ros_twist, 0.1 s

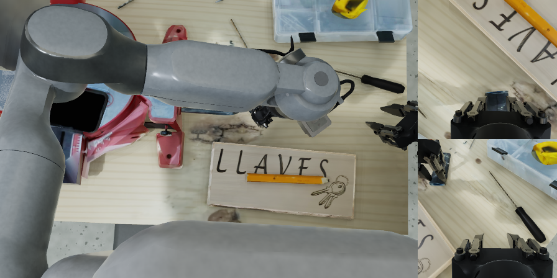R 358 -331 52, 36 36 -86, 72 -70 0, 44. L 363 -115 14, 9 8 -99, -65 76 0, 35. Camera 112 -9 1029, 19 1 -98, 4 -100 0

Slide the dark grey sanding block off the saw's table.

right_twist: {linear: {x: 0.000, y: 0.000, z: 0.000}, angular: {x: 0.00, y: 0.00, z: 0.00}}
right_gripper: {position: 0.045}
left_twist: {linear: {x: 0.003, y: -0.077, z: 0.006}, angular: {x: -0.32, y: 0.30, z: -0.04}}
left_gripper: {position: 0.024}
